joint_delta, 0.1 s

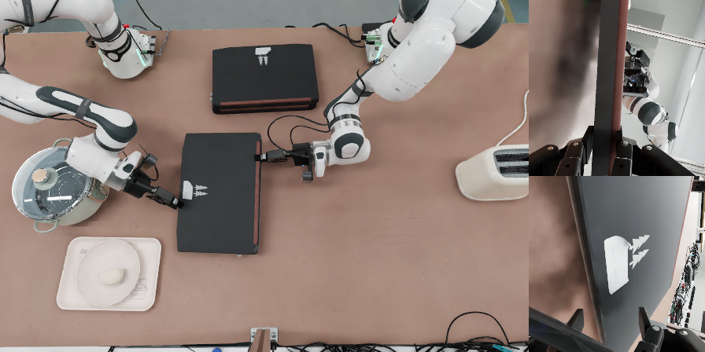R joints -52 74 56 -126 -33 186 -152, 595 -266 59, 34 77 -55, 18 52 84, 63. L joints -15 48 -19 -115 -115 115 66, 446 -5 92, 6 -100 -5, 23 -4 97, 28. Camera 854 30 1052, -34 -1 -94, 1 100 -2

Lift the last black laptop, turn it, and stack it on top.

R542532494546501503496501 L500500500500500500500472
